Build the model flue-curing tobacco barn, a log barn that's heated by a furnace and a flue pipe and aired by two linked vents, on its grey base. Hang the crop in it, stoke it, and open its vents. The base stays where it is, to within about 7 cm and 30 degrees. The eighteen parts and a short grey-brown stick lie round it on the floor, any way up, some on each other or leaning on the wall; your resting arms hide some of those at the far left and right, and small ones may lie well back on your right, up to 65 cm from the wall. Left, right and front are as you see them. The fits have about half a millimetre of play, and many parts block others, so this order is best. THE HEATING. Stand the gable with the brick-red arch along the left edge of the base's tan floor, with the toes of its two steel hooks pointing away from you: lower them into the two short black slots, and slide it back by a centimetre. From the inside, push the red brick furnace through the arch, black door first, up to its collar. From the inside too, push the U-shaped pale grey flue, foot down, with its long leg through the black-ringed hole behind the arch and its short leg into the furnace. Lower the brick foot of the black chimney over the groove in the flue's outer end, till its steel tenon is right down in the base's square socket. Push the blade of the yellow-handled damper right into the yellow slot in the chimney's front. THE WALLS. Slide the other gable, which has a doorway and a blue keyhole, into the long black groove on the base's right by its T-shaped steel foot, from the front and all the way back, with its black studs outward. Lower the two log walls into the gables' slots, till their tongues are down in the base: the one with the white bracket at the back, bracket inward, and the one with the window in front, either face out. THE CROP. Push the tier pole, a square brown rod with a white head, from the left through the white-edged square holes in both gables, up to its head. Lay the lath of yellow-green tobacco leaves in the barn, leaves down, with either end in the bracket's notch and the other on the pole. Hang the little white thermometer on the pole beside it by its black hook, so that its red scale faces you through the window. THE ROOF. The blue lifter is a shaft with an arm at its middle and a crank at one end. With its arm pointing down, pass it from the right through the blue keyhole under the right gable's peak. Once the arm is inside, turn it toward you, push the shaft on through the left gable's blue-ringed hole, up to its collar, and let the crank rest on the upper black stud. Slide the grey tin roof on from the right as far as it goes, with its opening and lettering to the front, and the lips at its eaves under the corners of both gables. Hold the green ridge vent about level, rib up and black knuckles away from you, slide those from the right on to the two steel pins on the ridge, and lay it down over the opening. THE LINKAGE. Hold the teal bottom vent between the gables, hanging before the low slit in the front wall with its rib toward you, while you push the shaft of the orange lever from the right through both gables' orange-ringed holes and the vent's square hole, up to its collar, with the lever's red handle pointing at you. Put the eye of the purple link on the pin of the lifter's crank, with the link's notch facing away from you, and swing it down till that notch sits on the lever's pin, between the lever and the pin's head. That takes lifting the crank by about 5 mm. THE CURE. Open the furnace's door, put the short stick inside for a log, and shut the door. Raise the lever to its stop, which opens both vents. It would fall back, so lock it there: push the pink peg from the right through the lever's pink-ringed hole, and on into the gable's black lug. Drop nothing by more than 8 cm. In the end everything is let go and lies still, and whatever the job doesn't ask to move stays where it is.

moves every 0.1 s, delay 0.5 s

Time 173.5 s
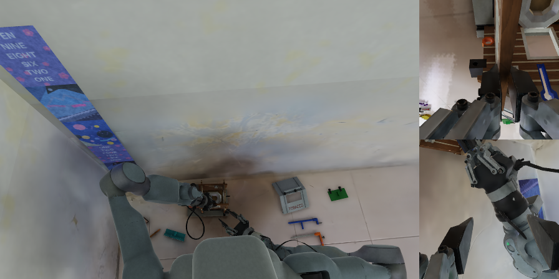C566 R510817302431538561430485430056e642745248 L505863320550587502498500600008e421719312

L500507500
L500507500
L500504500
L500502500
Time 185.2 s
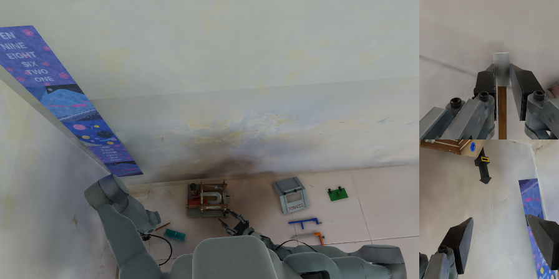C566 R510817302431538561430485430056e642745248 L408886285474596489460500592014e409726304

L507502510500504500490
L507502508500504500490
L506502506e513501506
L506502506500502500490e512501506
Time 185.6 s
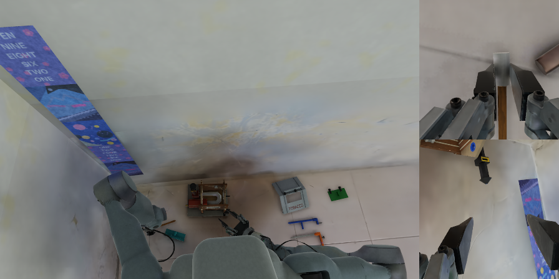C566 R510817302431538561430485430056e642745248 L412887291473596492469500595014e415726307

L503501506500503500490
L503501506500503500490
L503500505
L502500503
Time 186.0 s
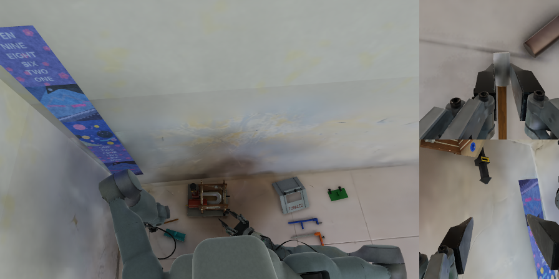C566 R510817302431538561430485430056e642745248 L415888294473596493474500596014e419727309

hold
hold
hold
hold
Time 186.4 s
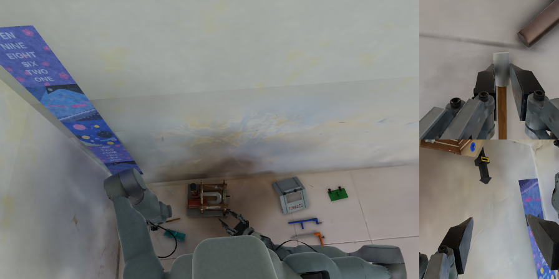C566 R510817302431538561430485430056e642745248 L416888297472596494477500597014e421727310

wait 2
L500505500
L501509500
L501510499
L501509499500501499490
L501507499
L500507498
L500508498
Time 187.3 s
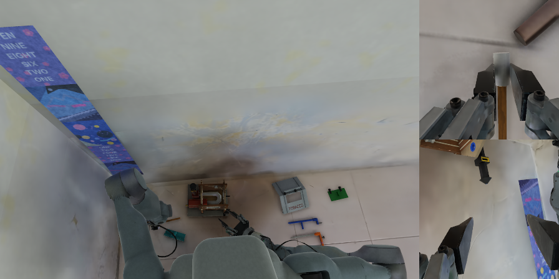C566 R510817302431538561430485430056e642745248 L416890297472596494477499597014e422728311

L500507499
L501504499
L501502500
hold
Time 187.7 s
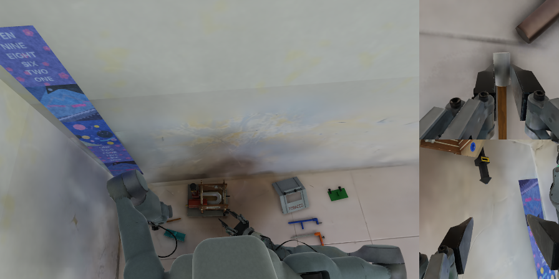C566 R510817302431538561430485430056e642745248 L416892297473596494478500598014e423731310

hold
L501501498
L501501498
hold
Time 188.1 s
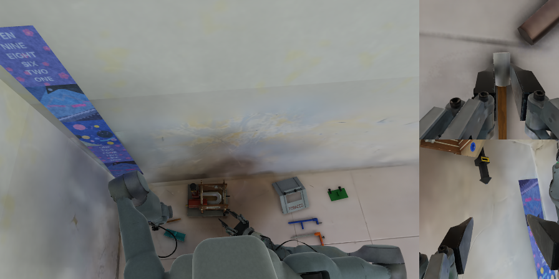C566 R510817302431538561430485430056e642745248 L416894297472596494478500598014e423733310

hold
hold
L500500500500500500514
L500500500500500500512
L500500500500500500510
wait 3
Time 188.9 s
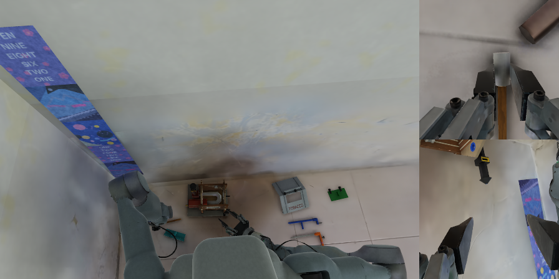C566 R510817302431538561430485430056e642745248 L416894297473596494478500598015e423733310

hold
hold
hold
hold
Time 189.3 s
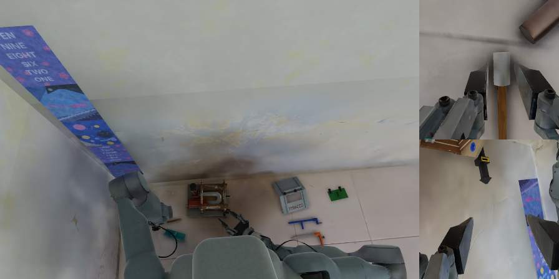C566 R510817302431538561430485430056e642745248 L416894297473596494478500598025e423731310

hold
L503489501
L506478501
L502478503502499493500
L497484501503499486500
L486489496503499485500
L488493496504499484500
L490496497502499492500
L489497497502499494500
L496496502503500489500
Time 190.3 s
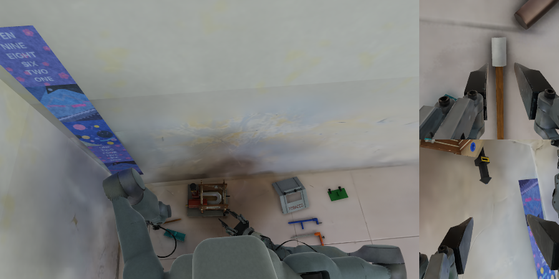C566 R510817302431538561430485430056e642745248 L419888298484599497478500598025e418725309

L487497498502499491500
L488497501503500491500e476498481
L490497501503500489500e474500477
L489498500503498490500
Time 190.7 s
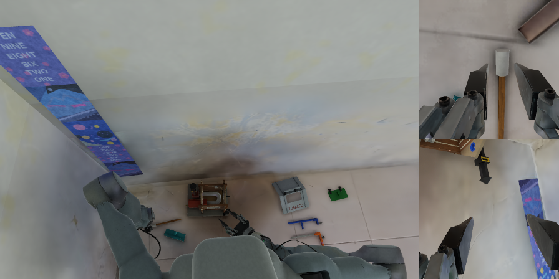C566 R510817302431538561430485430056e642745248 L417886297502600501478499598025e406721303

L493499501502499495500
L496500500
hold
hold
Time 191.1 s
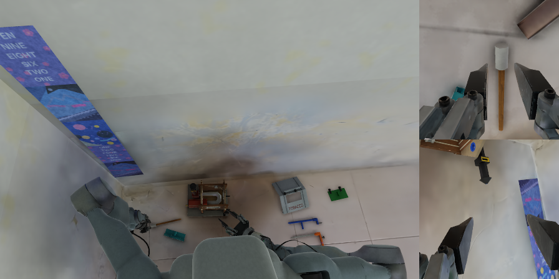C566 R510817302431538561430485430056e642745248 L414885296518598504478500598025e399720297

L500508500
L502515501
L503513501501501500500
L502510502
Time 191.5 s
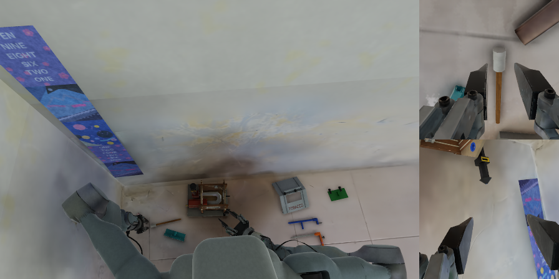C566 R510817302431538561430485430056e642745248 L413884296523597506477499597025e395721293

L502510501
L503509502
L502505502
L501505502
L501506502
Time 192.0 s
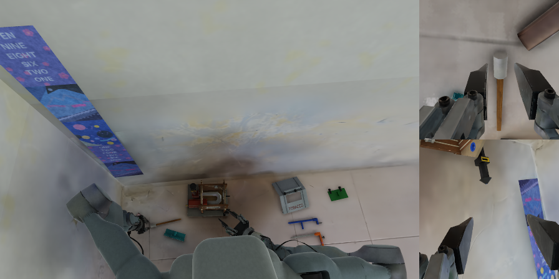C566 R510817302431538561430485430056e642745248 L413889296522597507478499598025e396725294

L502507502
L502508502
L502505502500499500475
L501502501500499500475
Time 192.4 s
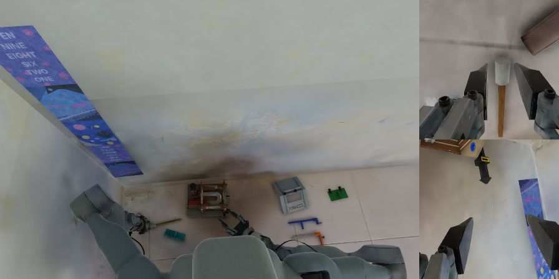C566 R510817302431538561430485430056e642745248 L414892296522597507478498598025e397728294

L500500501500500500485
L500500501500500501487
L500500501500500501487
L500500501500500500487
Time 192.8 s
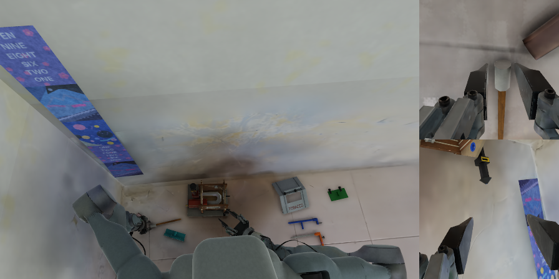C566 R510817302431538561430485430056e642745248 L415895296523597507478498598016e398730294

hold
hold
hold
hold
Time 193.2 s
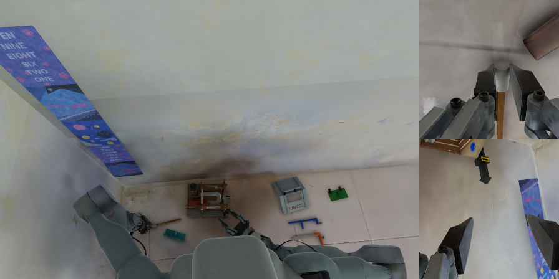C566 R510817302431538561430485430056e642745248 L415895296522597507478498598014e398730294

R511500490 L500490500
R522500480 L500480500
R520504479 L500481500
R518503480 L507479506500501500490
R521501479 L513474512500503500490
R521503478 L515474516500504499490
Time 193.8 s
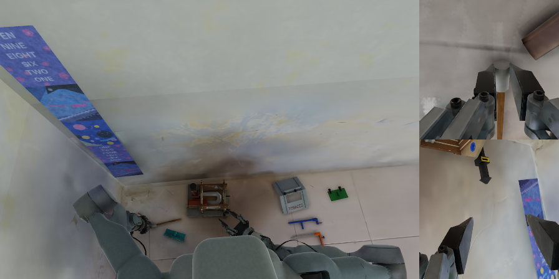C566 R512816301430537561430486430056e642743248 L415893297522597507478499597014e398729295

R520504479 L519480518500504499490
R521503479 L521484521500505499490
R522504478 L525485525500506499490
R513504486 L525486527501505499490
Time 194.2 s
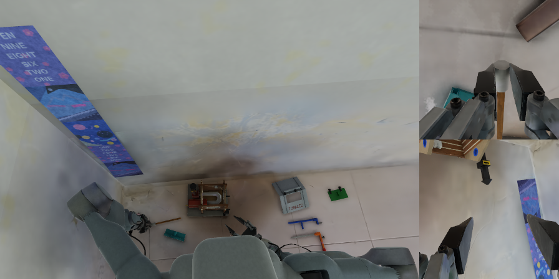C566 R520816293430537561430485430056e645735246 L417885299522597506479499598014e397721295

R505504494 L526486526501505499490e509489508
L523487523500505499490
L516490517500503499490
L511492515501503499490
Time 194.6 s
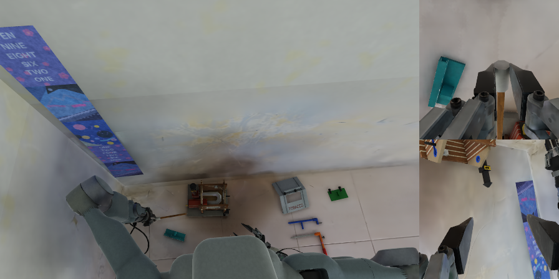C566 R528816285430537561430485430056e647729245 L425878306523597504486500599014e400714299

L510493513
L512493514501503500490
L510494512
L508495510500502500490
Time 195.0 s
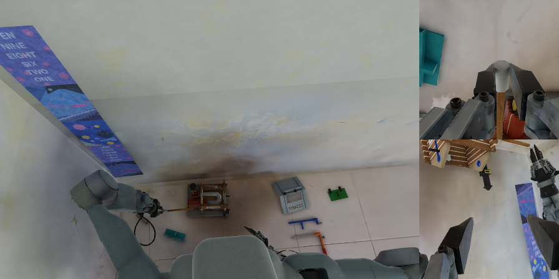C566 R529817284431538561430485430056e647727245 L434873315525597502492500600014e404710302

L506496508
L505496508
L504496507501501499490
L505496507
